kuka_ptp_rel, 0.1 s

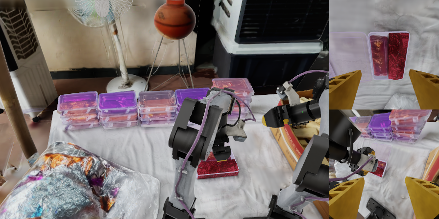R joints -29 73 76 -82 -41 -43, 248 -175 251, 46 50 -74, 40 -85 -33, 79. L joints -31 97 72 -61 5 56, 264 -11 102, 1 -10 -99, -100 -6 0, 92. Camera -354 219 855, 74 -4 -67, -5 -100 0

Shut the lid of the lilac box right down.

R: GRIP(79.1)
L: PTP_REL {A1 -0.05, A2 0.85, A3 1.21, A4 -1.01, A5 -0.61, A6 -0.10}
L: GRIP(93.0)
